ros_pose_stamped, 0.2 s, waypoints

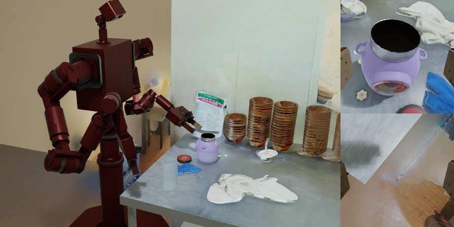R 341 -422 147, 26 1 -97, 59 -79 15, 74. L 457 35 153, 86 -20 -47, -14 -98 16, 74. Camera 955 -1677 881, -32 88 -34, 94 34 0
right_pose: {position: {x: 0.3406, y: -0.4224, z: 0.1474}, orientation: {x: 0.939, y: 0.319, z: 0.125, w: 0.038}}
right_gripper: {position: 0.0739}
left_pose: {position: {x: 0.4566, y: 0.0351, z: 0.1531}, orientation: {x: 0.858, y: -0.022, z: 0.502, w: 0.103}}
left_gripper: {position: 0.0740}

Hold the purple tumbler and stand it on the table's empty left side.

right_pose: {position: {x: 0.3405, y: -0.4224, z: 0.1475}, orientation: {x: 0.939, y: 0.319, z: 0.126, w: 0.038}}
right_gripper: {position: 0.0740}
left_pose: {position: {x: 0.4662, y: 0.0349, z: 0.1452}, orientation: {x: 0.830, y: -0.004, z: 0.557, w: 0.041}}
left_gripper: {position: 0.0738}
